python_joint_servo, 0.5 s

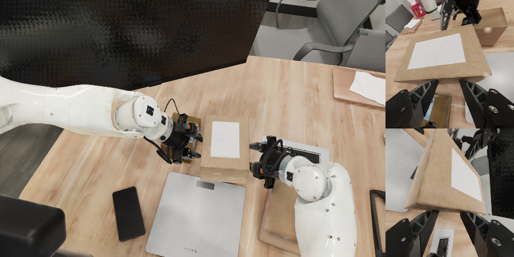R joints -84 -38 89 -93 -12 -27 59, 475 -280 138, 49 60 -63, 70 16 69, 44. L joints -1 -68 20 -91 -68 29 -10, 455 -122 150, 24 -60 -76, -97 -11 -21, 45. Camera 33 -205 839, 57 14 -81, 24 -97 0
right.servo_j([-1.460, -0.660, 1.552, -1.615, -0.210, -0.468, 1.025])
right.gripper.move(0.044)
left.servo_j([-0.016, -1.190, 0.345, -1.594, -1.186, 0.502, -0.176])
left.gripper.move(0.045)

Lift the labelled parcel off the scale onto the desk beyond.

right.servo_j([-1.114, -0.810, 1.356, -1.314, -0.352, -0.584, 1.064])
left.servo_j([-0.004, -1.384, 0.337, -1.290, -1.213, 0.557, -0.252])
